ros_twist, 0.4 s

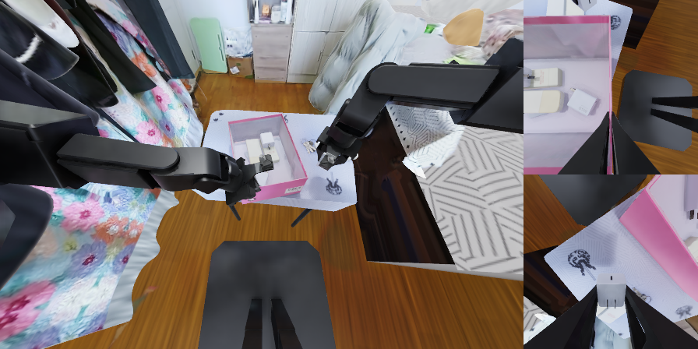R 482 -178 94, -3 4 -100, 59 81 1, 36. L 386 37 95, 11 -55 -82, -98 -19 -1, 2. Base. Camera 220 24 472, 49 0 -87, 0 -100 0

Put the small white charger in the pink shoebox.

right_twist: {linear: {x: 0.029, y: 0.120, z: 0.145}, angular: {x: -0.08, y: -0.04, z: -0.73}}
right_gripper: {position: 0.000}
left_twist: {linear: {x: 0.000, y: 0.000, z: 0.000}, angular: {x: 0.00, y: 0.00, z: 0.00}}
left_gripper: {position: 0.000}
cmd_vel: {linear: {x: 0.000, y: 0.000}, angular: {z: 0.000}}
